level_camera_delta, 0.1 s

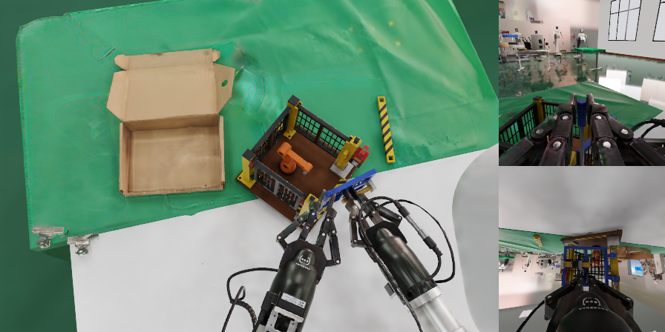R 210 853 236, -44 18 88, -89 0 -45, 8. L 136 728 188, 39 0 92, 92 -1 -39, 12. Camera 988, 0 94 33, 100 0 0

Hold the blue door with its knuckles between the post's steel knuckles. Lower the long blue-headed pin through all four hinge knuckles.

R500500500500500500492 L500504499500500500488
